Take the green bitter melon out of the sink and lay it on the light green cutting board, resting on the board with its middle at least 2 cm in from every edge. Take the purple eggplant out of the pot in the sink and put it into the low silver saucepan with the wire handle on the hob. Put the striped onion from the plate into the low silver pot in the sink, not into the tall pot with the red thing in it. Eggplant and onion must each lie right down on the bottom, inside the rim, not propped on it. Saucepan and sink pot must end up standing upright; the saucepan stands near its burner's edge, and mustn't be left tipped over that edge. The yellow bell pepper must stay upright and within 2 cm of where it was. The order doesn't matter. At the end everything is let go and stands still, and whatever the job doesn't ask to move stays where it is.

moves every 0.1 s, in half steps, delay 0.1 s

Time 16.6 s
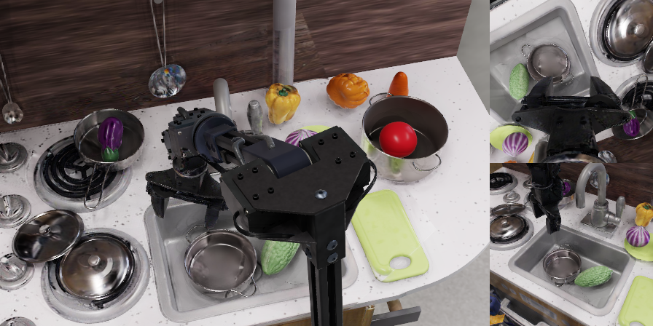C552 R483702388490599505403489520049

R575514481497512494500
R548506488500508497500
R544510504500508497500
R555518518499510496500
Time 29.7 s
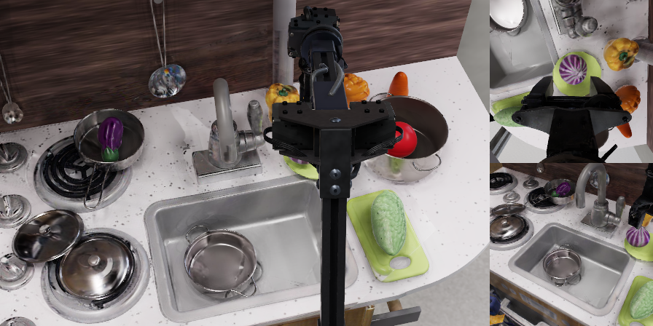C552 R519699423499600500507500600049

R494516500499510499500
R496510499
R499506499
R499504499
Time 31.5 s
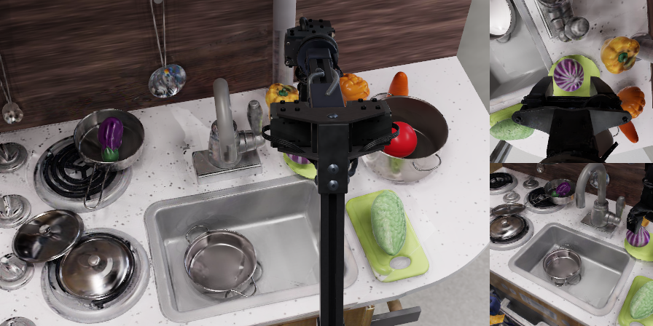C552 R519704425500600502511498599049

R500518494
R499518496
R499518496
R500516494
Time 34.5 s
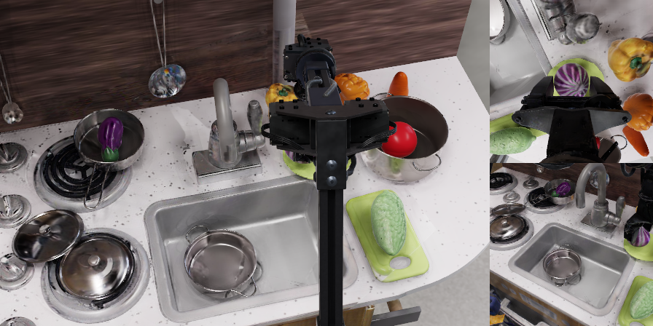C552 R519710424500600503512497599047

R500504500499500501495
R501504499497502500495
R501504499497502500508
R500504500
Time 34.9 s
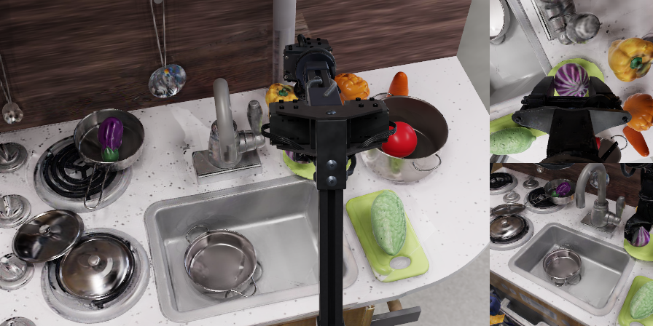C552 R519710424500600503512497599046

hold
hold
R501504499
R501504499
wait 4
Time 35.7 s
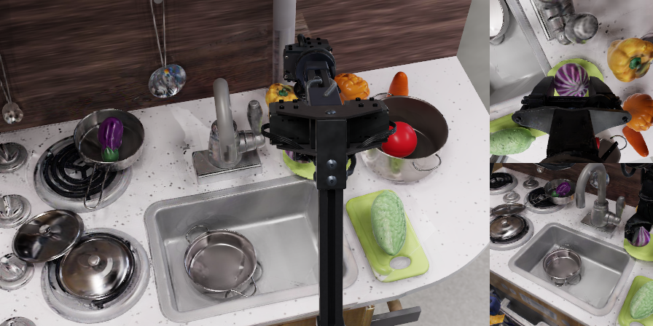C552 R519710425500600503512497599046

hold
R500478494
R500456492
R500440489
R500430492
R501444496507500499500
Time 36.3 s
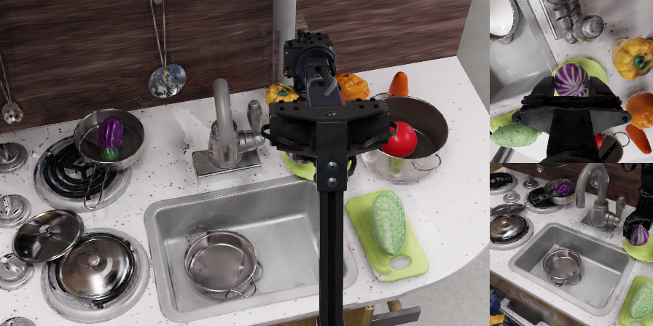C552 R518705422500600499512501599046

R503468500506500500500
R503484500
R501486499
R503486500
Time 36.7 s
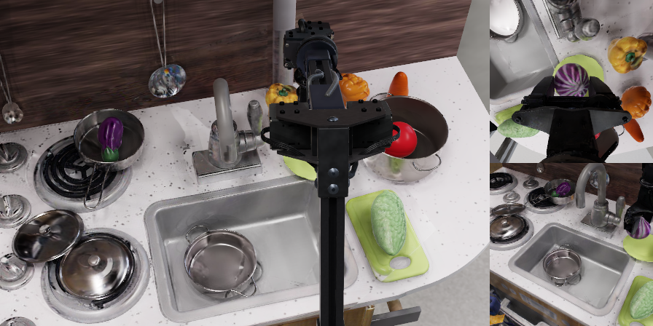C552 R518702422500600501512499599046

R503486500
R503488500
R500490500
R500496500
hold
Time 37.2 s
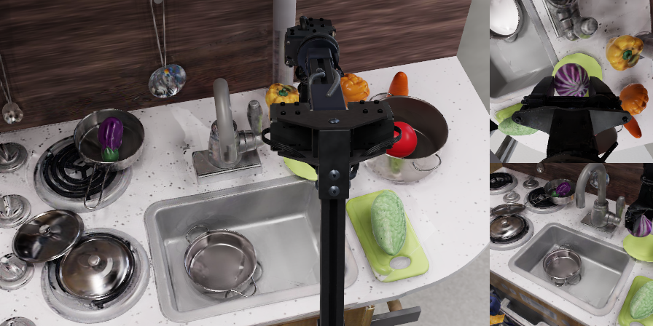C552 R519701422500600502512498599046

hold
R495502473503494500500
R495506448504488499500
R489506436508484500500
R485506435510482501500
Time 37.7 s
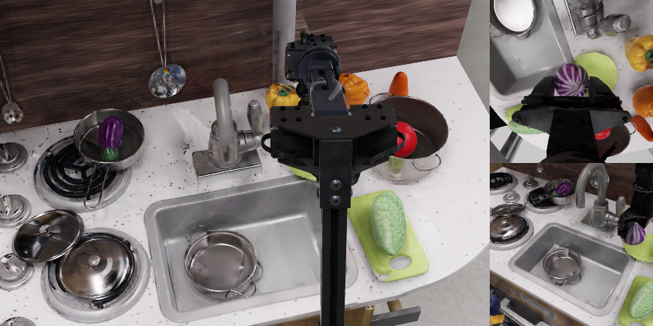C552 R519702413500600502506498600046

R484506434508480500500
R485502461507486499500
R471508466507486501500
R457518461510482501500
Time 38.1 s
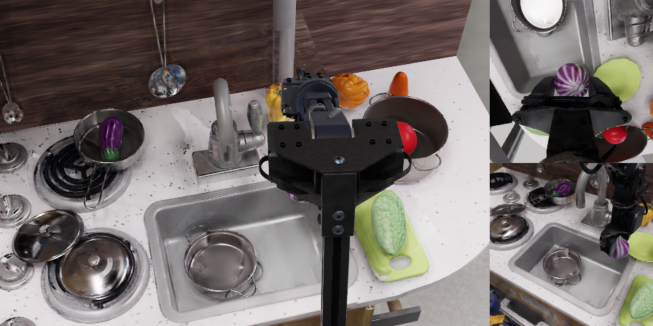C552 R517704402501600505496495600046

R450522448508478500500
R464512468507484501500
R459514479507486501500
R445522482508484500500
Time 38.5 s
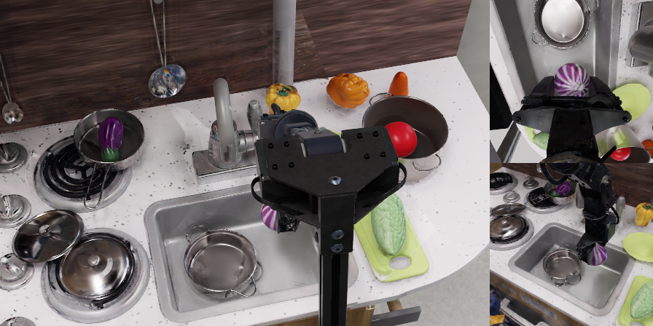C552 R510708394500600509485491598046

R429528475507480501500
R449520484504484501500
R452526486506486500500
R449532486507486501500
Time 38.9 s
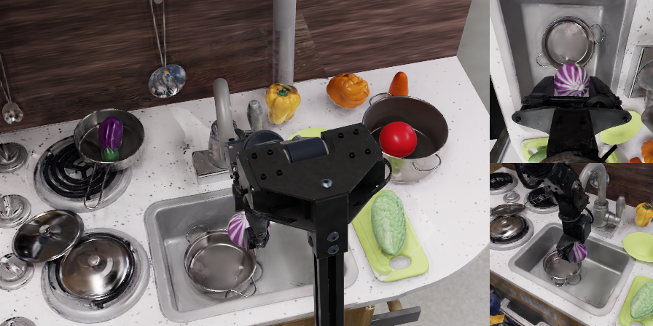C552 R499711391497599514476486596046

R449534481503482500500
R466536492501490499500
R480536500
R486536503
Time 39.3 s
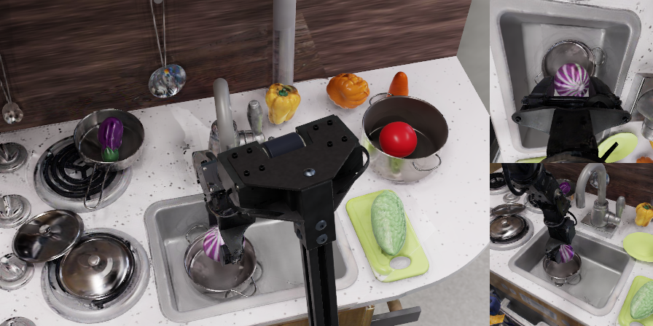C552 R492718388497599514470486594046

R487528504
R489520506
R492516506
R493516504
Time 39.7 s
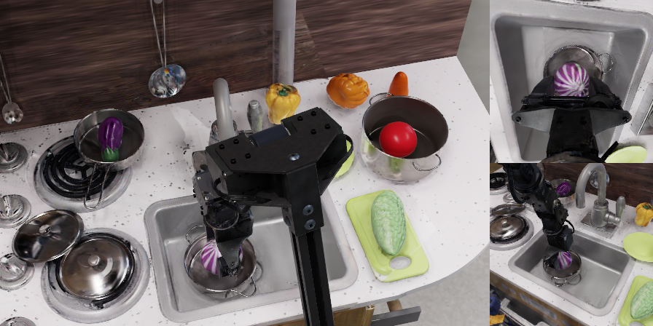C552 R491722388498599513470487594046

R493518504
R492518506
R492516506
R493510504
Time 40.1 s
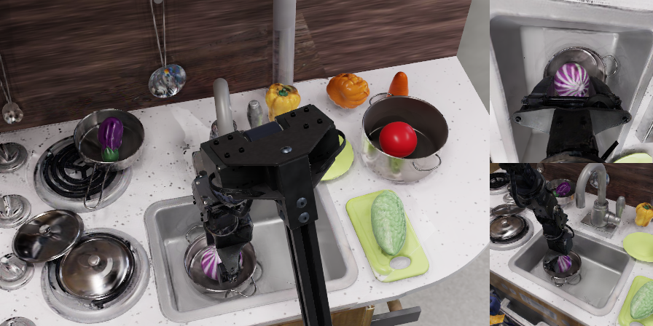C552 R491725387498599512470488595046

R493504507
R493502507
R493502507
R493502507
R493502507
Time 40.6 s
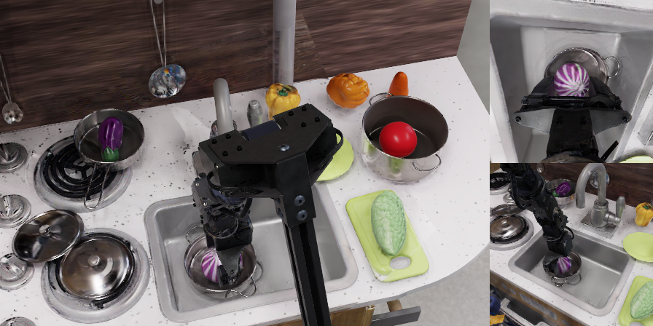C552 R491726387498599512469488594046

R494502506
R496500504
hold
hold
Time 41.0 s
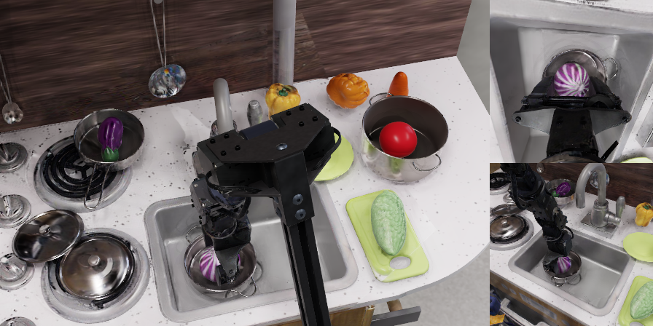C552 R491726388497599513469487594046

hold
hold
hold
R500500500500500500514
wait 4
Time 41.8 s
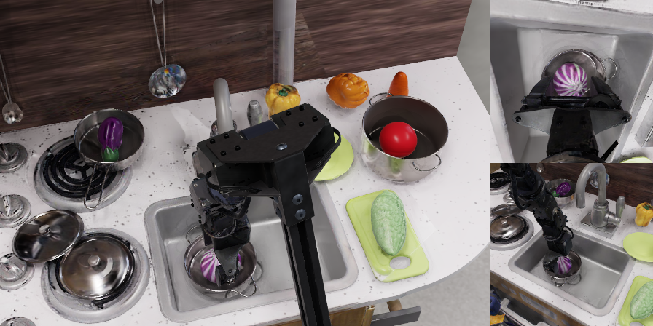C552 R491726388497599513469487594049

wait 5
R503480497
R504458493
R510438490
R517428486
R538424487
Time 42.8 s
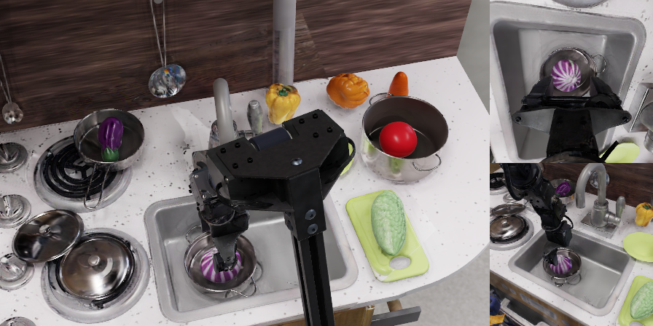C552 R490716389496599516469483594049

R561424484
R573426485
R575428486499506501500
R565442485497506503500
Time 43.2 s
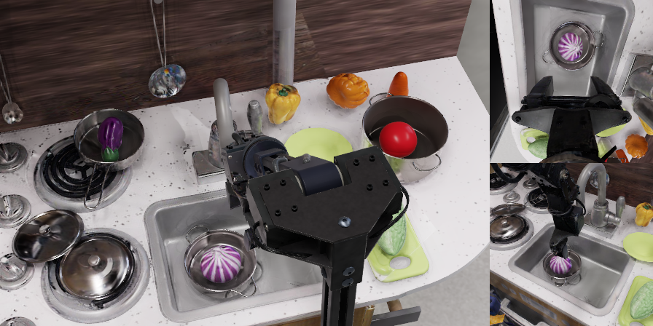C552 R503701387498599516465484593049

R551456488500506503500
R527476490
R510492493
R501500490
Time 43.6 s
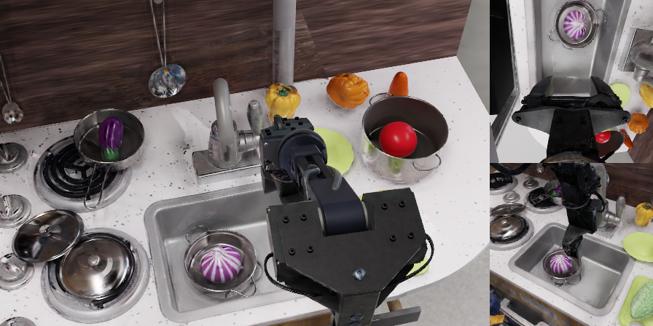C552 R510695387498598517467483593049

R501500490
R501500490
R500500492
R500500494
R501502496
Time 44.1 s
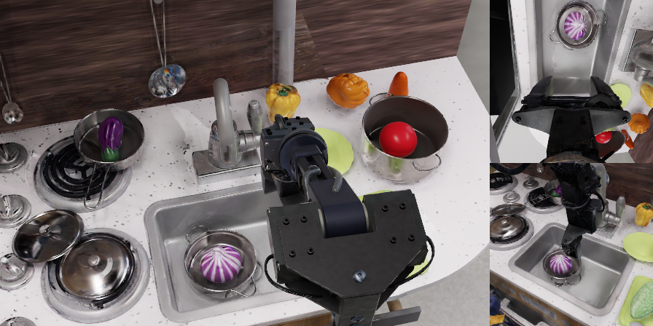C552 R510695386498599517468484593049

R501502496
hold
hold
hold
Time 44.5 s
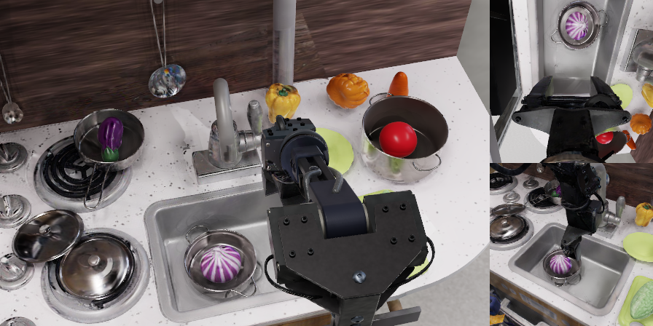C552 R510695386498599516468484593049

hold
hold
hold
hold
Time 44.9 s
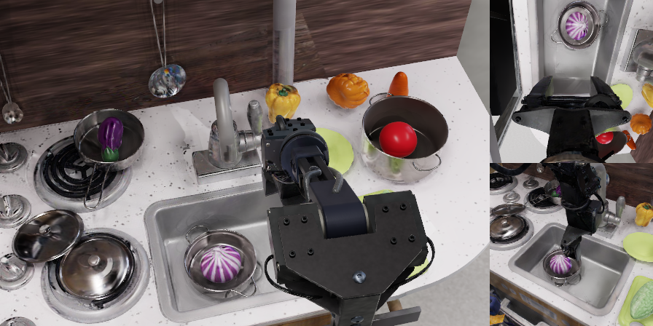C552 R510695386498599516468484593049

hold
hold
hold
hold
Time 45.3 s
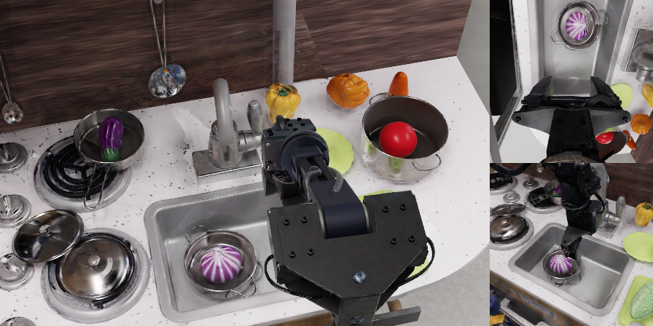C552 R510695386498599516468484593049

hold
hold
hold
hold
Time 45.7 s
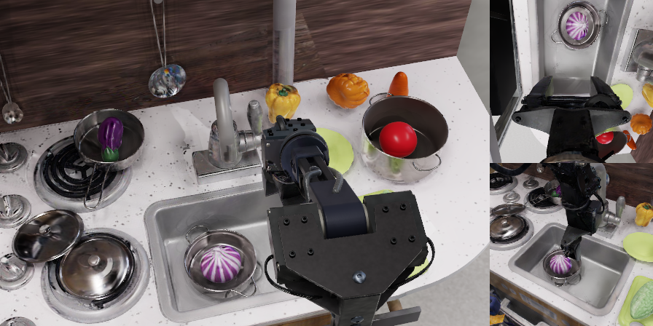C552 R510695385498599516468484593049

done
